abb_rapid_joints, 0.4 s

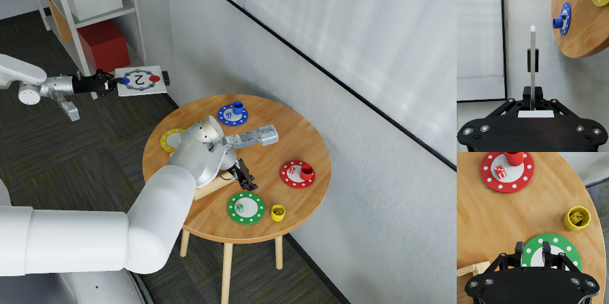R joints 72 17 -91 -62 126 14 -60, 607 -126 81, 51 -15 -85, -28 -96 0, 23. L joints 29 64 12 -94 38 -3 33, 426 375 149, 96 -25 -9, -9 2 -100, 4. Camera 223 -614 911, 35 56 -75, 86 -51 2
T_ROB_R: MoveAbsJ [72.0,16.9,-91.2,-61.6,125.9,13.5,-60.1], vmax, fine, tool0;
T_ROB_R: g_MoveTo 22.8;
T_ROB_L: MoveAbsJ [29.3,63.8,11.8,-94.0,38.3,-2.5,32.8], vmax, fine, tool0;
T_ROB_L: g_MoveTo 4.0;

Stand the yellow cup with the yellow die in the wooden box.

T_ROB_R: MoveAbsJ [71.6,17.4,-92.0,-53.5,124.2,16.0,-53.7], vmax, fine, tool0;
T_ROB_R: g_MoveTo 22.3;
T_ROB_L: g_MoveTo 0.0;
